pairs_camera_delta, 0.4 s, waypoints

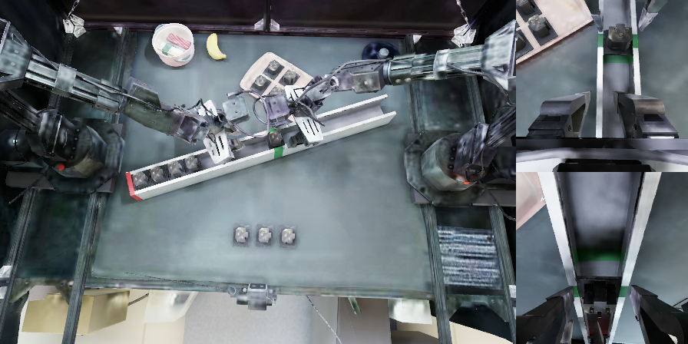R 60 -91 799, -45 42 79, 33 90 -29, 52. L -48 -82 804, 56 7 82, 32 90 -29, 28. Camera 813, -1 -30 -96

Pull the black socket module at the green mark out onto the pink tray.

R: position x=-6 y=-1 z=-4 rotation rx=+0.5 ry=-0.5 rz=+0.3 grip=+2 | L: position x=-8 y=+4 z=+9 rotation rx=+0.3 ry=-1.6 rz=+0.2 grip=-1
